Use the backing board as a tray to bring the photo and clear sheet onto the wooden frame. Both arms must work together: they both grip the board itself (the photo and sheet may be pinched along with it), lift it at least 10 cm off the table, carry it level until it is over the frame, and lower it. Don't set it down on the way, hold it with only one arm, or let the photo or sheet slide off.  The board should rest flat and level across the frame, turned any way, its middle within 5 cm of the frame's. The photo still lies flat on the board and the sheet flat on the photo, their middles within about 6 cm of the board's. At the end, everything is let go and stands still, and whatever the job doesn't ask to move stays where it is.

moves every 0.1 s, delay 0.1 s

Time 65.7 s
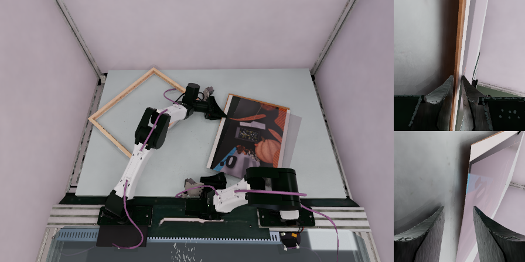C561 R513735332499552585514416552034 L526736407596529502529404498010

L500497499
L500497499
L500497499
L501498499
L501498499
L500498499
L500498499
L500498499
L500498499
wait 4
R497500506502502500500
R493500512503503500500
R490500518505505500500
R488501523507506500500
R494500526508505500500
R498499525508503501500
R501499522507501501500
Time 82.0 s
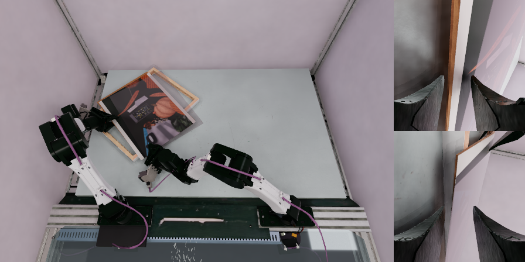C561 R437733364419533548471406517034 L392736406538558572540420544033

R499500498 L498499501
L498499502
L497499502
L497499502
L497499502
R501503499 L498499502
R501503499 L498499502
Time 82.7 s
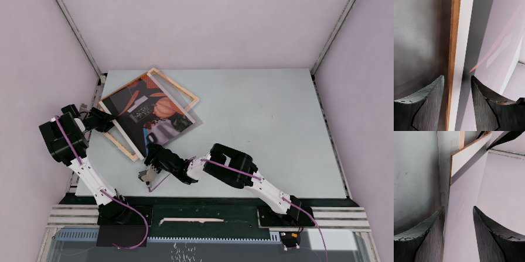C561 R437732364419532549472405516034 L392736406538558572540420544033

R501503499 L498499502
R501504499 L498499502
R501504499 L498499502
R509503494 L495497497502502503500
R516501490 L493496492503505506500
R528498484 L490492485504507509500
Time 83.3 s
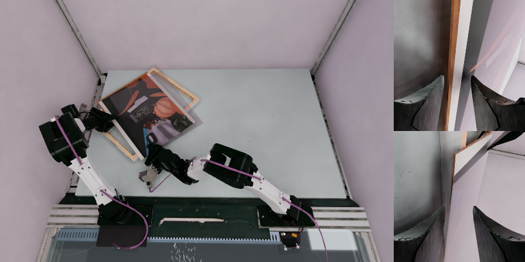C561 R438734364419533548471405516034 L392735406538558572541420543033

R533487481 L487489478505508510500
R527487483 L490492478503507507500
R520472485 L495487478503508507500
R515457488 L502482480502510506500
R514439489499501503500 L507467482501510504500
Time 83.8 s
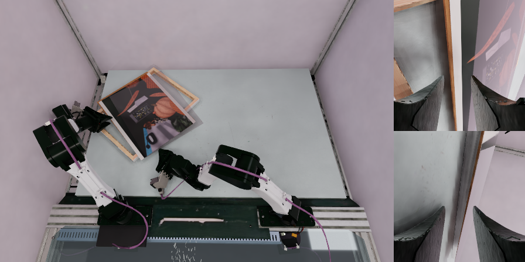C561 R450734357419535547468407515034 L386730402534558574553423536034

R510424492499502504500 L507452485501509503500
R506425494499502504500 L505446489500506501500
R508439494 L503444493500505499500
R508469495497502497500 L504463493499503498500
R506490497496502496500 L505484491497503496500
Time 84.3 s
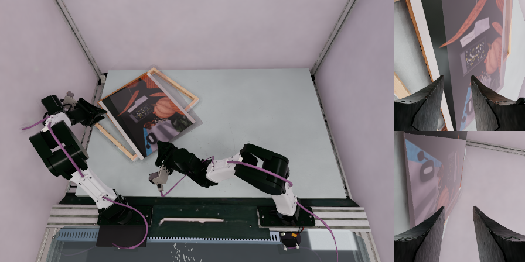C561 R452709355417529548474404513034 L387711400534557575560426530034

R504499498497502496500 L506500491496503495500
R502497499497502498500 L504504493497503496500
R501493499 L502502496498502497500
R500491499 L501502497499502497500
R499488500 L501501498499502498500
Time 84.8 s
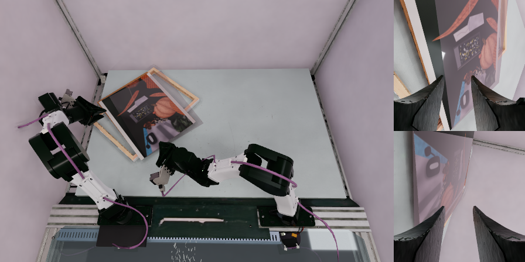C561 R454711354419535548469406516034 L388709398536558573559425531034

R498486500500501503500
R497485502501500504500 L500503500
R497489501501500503500 L500505500
R498495501 L500506500
L500504500
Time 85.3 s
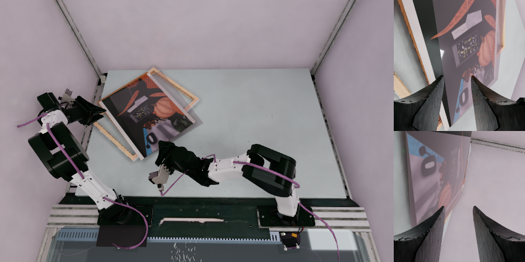C561 R454708354419534548470406517034 L388708398538558572559425530034

hold
hold
hold
hold
hold
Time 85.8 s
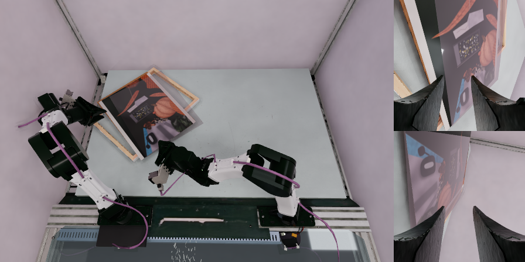C561 R454707354419534548471406517034 L388709398538558572558425530034

hold
hold
hold
hold
hold
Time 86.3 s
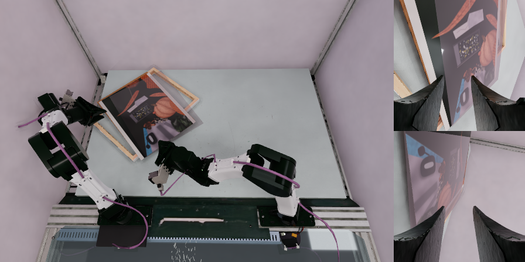C561 R454707354419534548471406517034 L388709398538558572558425530034

hold
hold
hold
hold
hold
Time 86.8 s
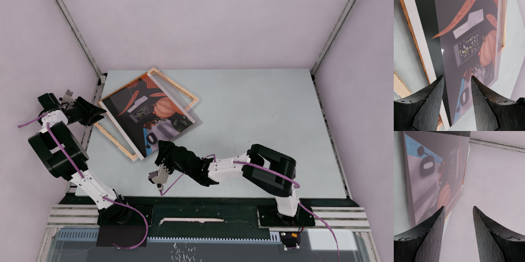C561 R454707354419533548471406516034 L388709398538558572558425530034

done
